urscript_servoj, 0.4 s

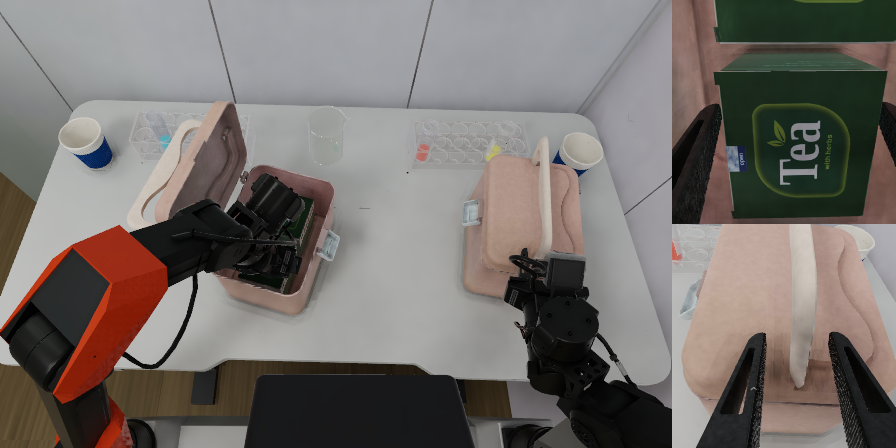R joints 31 73 -8 -42 -42 5, 261 -301 171, 95 -20 -25, -16 -97 17, 35. L joints -39 113 -74 33 6 -22, 294 111 67, 35 -9 -93, -27 -96 0, 87. Camera 2 9 776, 46 -1 -89, 1 -100 2
servoj([0.5356, 1.2687, -0.1411, -0.7326, -0.7264, 0.0948]) # right
rq_move(167) # right
servoj([-0.6835, 1.9697, -1.2865, 0.5698, 0.1113, -0.3854]) # left
rq_move(36) # left

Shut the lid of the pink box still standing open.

servoj([0.5567, 1.2538, -0.1413, -0.7153, -0.7399, 0.0982]) # right
rq_move(165) # right
servoj([-0.6874, 1.9607, -1.3041, 0.6068, 0.1122, -0.3891]) # left
rq_move(35) # left
